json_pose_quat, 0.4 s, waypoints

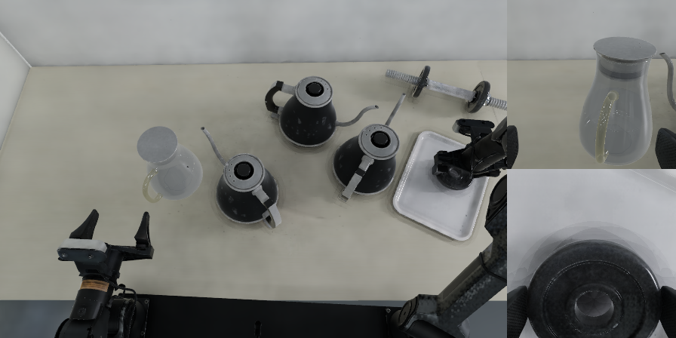R 369 -481 35, 6 2 -100, -7 -100 -3, 93. L 182 299 191, 97 -1 -24, -2 -100 -3, 100. Camera 4 -2 869, 40 4 -92, 3 -100 -3
{"right": {"position": [0.369, -0.481, 0.035], "rotation": [0.012, -0.999, 0.034, -0.030], "gripper": 0.093}, "left": {"position": [0.182, 0.299, 0.191], "rotation": [0.007, -0.788, 0.017, -0.615], "gripper": 0.100}}

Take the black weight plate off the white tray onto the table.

{"right": {"position": [0.375, -0.487, 0.054], "rotation": [0.001, -0.998, 0.038, -0.051], "gripper": 0.079}}
